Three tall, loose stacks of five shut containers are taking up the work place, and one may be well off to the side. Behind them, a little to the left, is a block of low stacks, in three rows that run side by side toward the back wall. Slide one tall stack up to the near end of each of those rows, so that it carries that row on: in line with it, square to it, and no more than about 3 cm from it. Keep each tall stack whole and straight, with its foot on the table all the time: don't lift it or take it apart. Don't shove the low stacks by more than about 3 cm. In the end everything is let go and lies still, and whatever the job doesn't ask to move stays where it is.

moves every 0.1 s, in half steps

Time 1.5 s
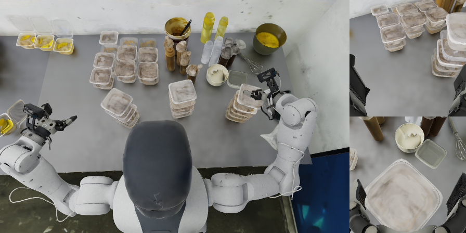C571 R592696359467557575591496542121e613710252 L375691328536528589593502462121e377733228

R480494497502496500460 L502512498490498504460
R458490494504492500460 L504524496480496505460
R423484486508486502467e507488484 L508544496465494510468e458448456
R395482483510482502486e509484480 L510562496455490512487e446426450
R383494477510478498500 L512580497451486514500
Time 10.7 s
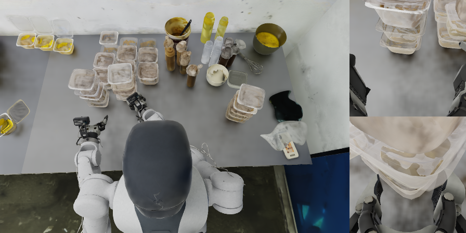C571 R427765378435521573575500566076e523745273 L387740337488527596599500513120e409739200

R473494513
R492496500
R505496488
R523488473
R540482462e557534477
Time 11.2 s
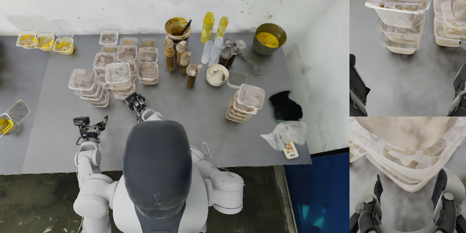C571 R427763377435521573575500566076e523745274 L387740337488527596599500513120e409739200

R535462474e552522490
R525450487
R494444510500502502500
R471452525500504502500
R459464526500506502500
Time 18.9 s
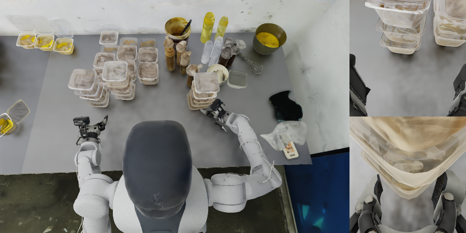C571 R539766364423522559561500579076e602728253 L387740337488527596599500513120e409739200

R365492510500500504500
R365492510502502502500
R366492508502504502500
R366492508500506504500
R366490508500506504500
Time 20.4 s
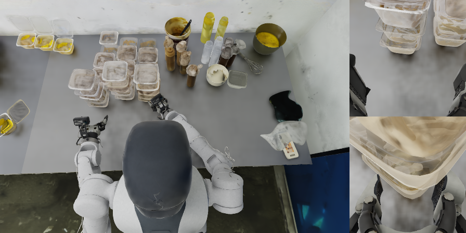C571 R462765375437521575577501564076e556750269 L387740337488527596599500513120e409739200

R505496488e501506484
R525486471e521508469
R542478462
R535462476
R524448491
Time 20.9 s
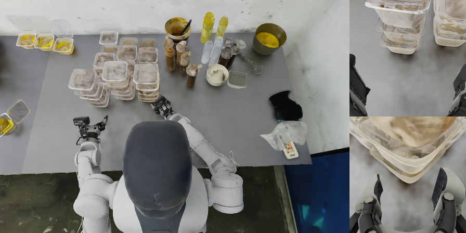C571 R468759369437522575576501564076e560751265 L387740337488527596599500513120e409739200

R495442514502504500500
R473450531502506500500
R457464528502506502500
R459480522500508502500
R467494513
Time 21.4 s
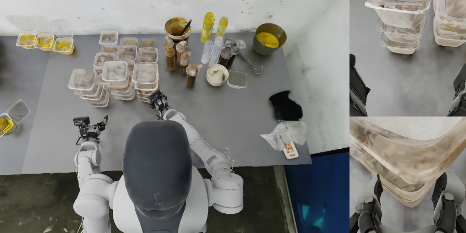C571 R463751375442521578580500560076e555750270 L387740337488527596599500513120e409739200

R476494507500504502500
R488498503
R494498500
hold
hold
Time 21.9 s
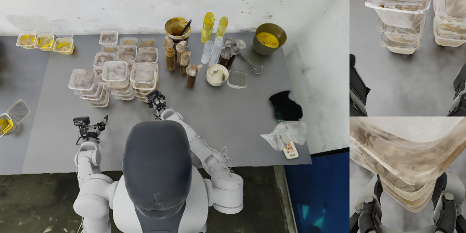C571 R460751376443521579581501558076e552750270 L387740337488527596599500513120e409739200

R511496482500500500540
R526494463500500500540
R536490452498500498532
R540486450496500496513
R542476448
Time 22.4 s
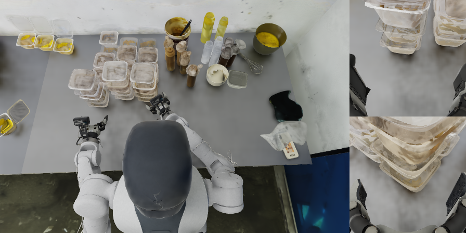C571 R465748367443523579581501559120e558752265 L387740337488527596599500513120e409739200

R545474444496500498500
R543476444
R540472448496500498500
R534480455
R528480465498500498500
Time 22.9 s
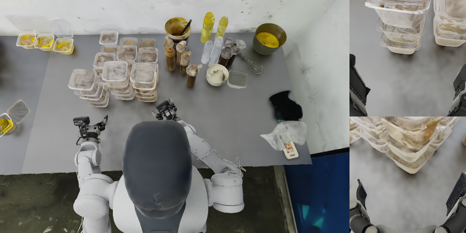C571 R476742353443527578581501559120e569751257 L387740337488527596599500513120e409739200

R517492481
R506496494
hold
hold
hold
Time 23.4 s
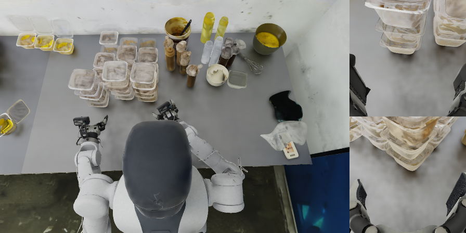C571 R477741352443527578581500559120e571751256 L387740337488527596599500513120e409739200

hold
hold
hold
hold
hold
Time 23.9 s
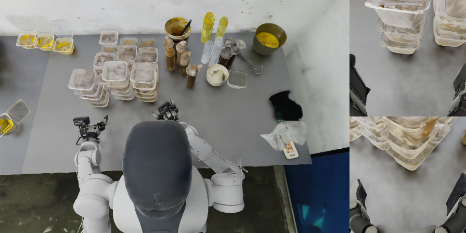C571 R477741352443527578581501559120e571751256 L387740337488527596599500513120e409739200

hold
hold
hold
hold
hold
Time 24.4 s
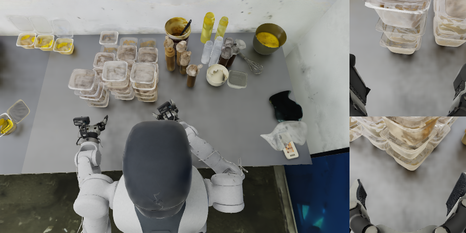C571 R477741352443527578581501559120e571751256 L387740337488527596599500513120e409739200

done
